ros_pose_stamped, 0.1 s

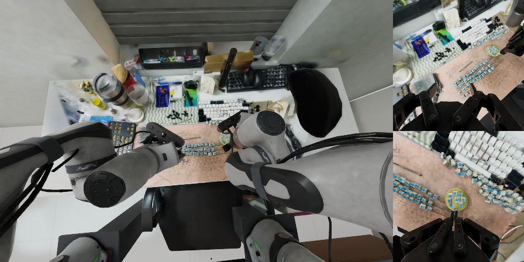R 388 -264 39, -3 0 -100, 46 -89 -1, 5. L 398 9 122, 33 -24 -91, -58 -82 1, 88. Camera 320 -65 714, 21 -5 -98, -7 -100 4
right_pose: {position: {x: 0.3883, y: -0.2642, z: 0.0389}, orientation: {x: -0.972, y: -0.236, z: 0.015, w: 0.004}}
right_gripper: {position: 0.0047}
left_pose: {position: {x: 0.3983, y: 0.0092, z: 0.1215}, orientation: {x: 0.933, y: -0.295, z: 0.197, w: 0.066}}
left_gripper: {position: 0.0883}

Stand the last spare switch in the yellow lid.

right_pose: {position: {x: 0.3930, y: -0.2647, z: 0.0287}, orientation: {x: -0.972, y: -0.236, z: 0.006, w: 0.003}}
right_gripper: {position: 0.0004}
left_pose: {position: {x: 0.3983, y: 0.0091, z: 0.1215}, orientation: {x: 0.933, y: -0.295, z: 0.197, w: 0.066}}
left_gripper: {position: 0.0884}
